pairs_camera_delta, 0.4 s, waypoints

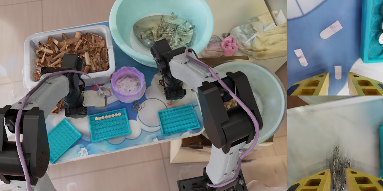R 112 -13 907, 17 31 93, 12 94 -33, 17. L -218 48 892, 0 39 92, 15 91 -39, 23. Camera 857, 0 -38 -92

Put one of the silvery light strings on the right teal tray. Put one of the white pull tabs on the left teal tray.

R: position x=+0 y=+1 z=+6 rotation rx=+0.9 ry=-0.3 rz=+0.1 | L: position x=+0 y=+2 z=+6 grip=-1
